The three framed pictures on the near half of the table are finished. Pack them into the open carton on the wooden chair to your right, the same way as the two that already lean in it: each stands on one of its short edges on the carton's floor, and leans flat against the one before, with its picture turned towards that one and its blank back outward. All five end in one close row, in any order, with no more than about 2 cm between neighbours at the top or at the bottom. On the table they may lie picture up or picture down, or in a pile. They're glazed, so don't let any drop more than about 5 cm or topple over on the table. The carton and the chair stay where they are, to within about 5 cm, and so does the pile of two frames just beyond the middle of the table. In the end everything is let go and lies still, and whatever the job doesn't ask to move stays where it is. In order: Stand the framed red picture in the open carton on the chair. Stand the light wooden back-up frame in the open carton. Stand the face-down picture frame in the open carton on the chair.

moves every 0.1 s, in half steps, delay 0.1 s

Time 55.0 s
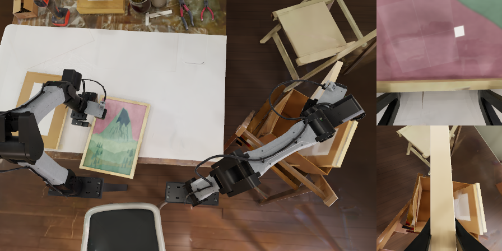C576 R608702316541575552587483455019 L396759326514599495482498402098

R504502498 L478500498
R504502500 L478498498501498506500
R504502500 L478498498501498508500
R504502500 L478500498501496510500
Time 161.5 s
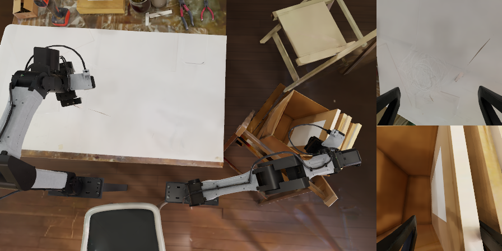C576 R635766297526578557587507451062 L395717342502593536519535408098

R491452473
R488426459
R489402449506502497500
R481390452508500497500
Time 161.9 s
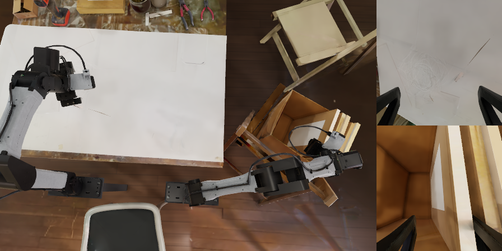C576 R634762292526580554587506450063 L395717342502593536519535408098

R471392467510496499500
R464426500514490503500
R462460536517486506500
R462486552519486510500
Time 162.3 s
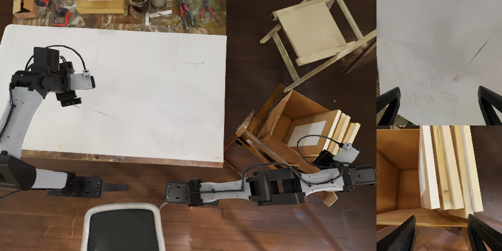C576 R636747279534581548584498445063 L395717342502593536519535408098

R460492556521486512500
R460492556521486512500
R462492556521486512500
R468488551521488508500
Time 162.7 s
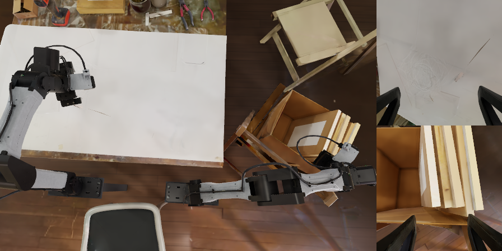C576 R635748279532581548584499446063 L395717342502593536519535408098

R477482548519488506500
R484482539518490504500
R491480525514494501500
R499482514510498499500
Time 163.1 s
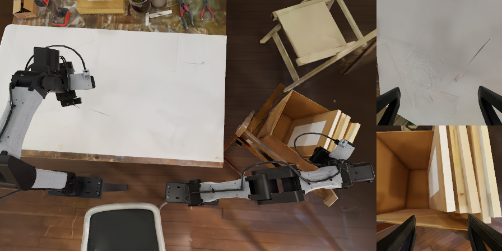C576 R631748284527580554586505450063 L395717342502593536519535408098

R501486508506500499500
R502494504
hold
R502504500
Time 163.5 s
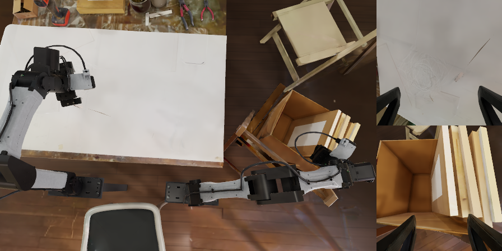C576 R631746285527577557587506451063 L395717342502593536519535408098

R500504500
R500504498
R500506498
R500506498
R500506498
R498506498
R498506498
R498504498
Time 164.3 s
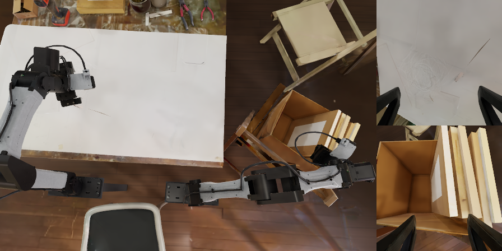C576 R631746285527577557587506450063 L395717342502593536519535408098

hold
hold
hold
hold
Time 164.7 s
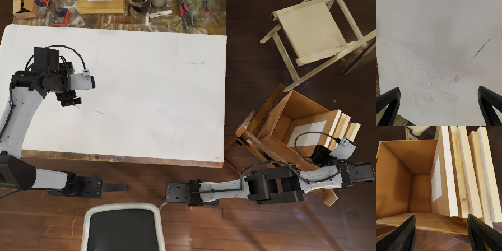C576 R631746285527577557587506450063 L395717342502593536519535408098

hold
hold
hold
hold
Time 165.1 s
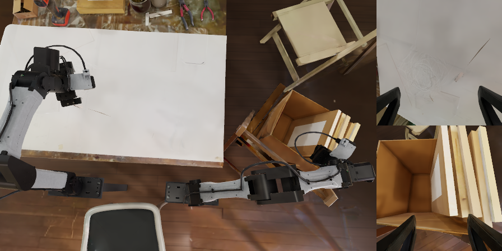C576 R631746285527578557587506450063 L395717342502593536519535408098

hold
hold
hold
hold
